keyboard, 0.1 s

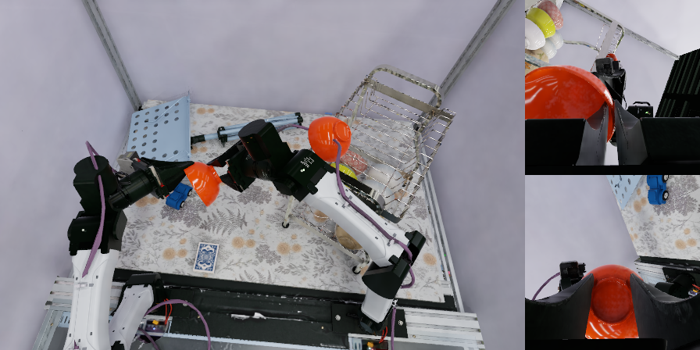R -92 617 393, -60 61 51, 44 79 -43, 45. L -157 577 375, 69 17 71, -17 -90 39, 6. Camera 954, 2 85 52, 100 -2 0

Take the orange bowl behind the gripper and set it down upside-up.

R> x45 L> x6
